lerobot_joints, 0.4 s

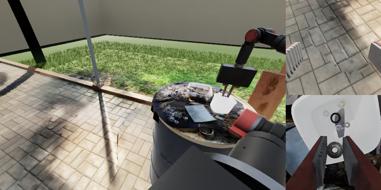R joints 95 31 -99 -68 121 98 41, 238 -743 113, 0 1 -100, -90 -44 0, 16. L joints -89 -97 87 -56 36 7 -27, 548 406 -423, 74 3 -67, 1 -100 -3, 70. Torso joints 506. Base. Head -40 33. Camera 91 -31 483, 64 -53 -56, -63 -77 1
{"right_j1.pos": 94.5, "right_j2.pos": 31.3, "right_j3.pos": -99.2, "right_j4.pos": -68.2, "right_j5.pos": 120.8, "right_j6.pos": 98.2, "right_j7.pos": 40.6, "right_grip.pos": 24, "left_j1.pos": -88.5, "left_j2.pos": -97.2, "left_j3.pos": 87.3, "left_j4.pos": -55.7, "left_j5.pos": 35.9, "left_j6.pos": 7.1, "left_j7.pos": -27.2, "left_grip.pos": 100, "t1.pos": 506.2, "forward.pos": 0.0, "left.pos": 0.0, "turn_left.pos": 0.0, "pan.pos": -40.0, "tilt.pos": 33.0}

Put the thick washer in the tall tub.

{"right_j1.pos": 95.7, "right_j2.pos": 29.2, "right_j3.pos": -101.0, "right_j4.pos": -70.5, "right_j5.pos": 119.2, "right_j6.pos": 95.8, "right_j7.pos": 41.6, "right_grip.pos": 0, "left_j1.pos": -88.5, "left_j2.pos": -97.2, "left_j3.pos": 87.3, "left_j4.pos": -55.7, "left_j5.pos": 35.9, "left_j6.pos": 7.1, "left_j7.pos": -27.2, "left_grip.pos": 100, "t1.pos": 506.2, "forward.pos": 0.0, "left.pos": 0.0, "turn_left.pos": 0.0, "pan.pos": -39.9, "tilt.pos": 32.9}
